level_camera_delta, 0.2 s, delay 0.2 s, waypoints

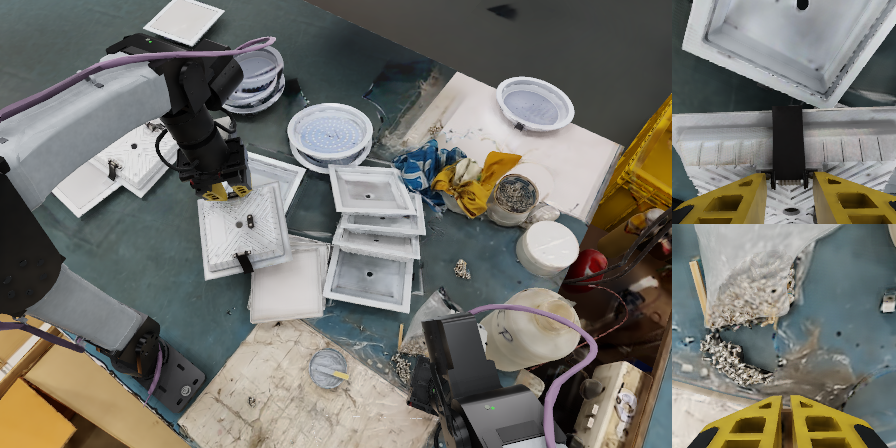R 149 639 58, 3 97 25, 94 6 -33, 4. L -170 555 339, 14 99 -9, 97 -12 19, 23. Camera 689, 0 89 45, 100 0 0

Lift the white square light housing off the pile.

R496526474498507496496 L550505425479469495477
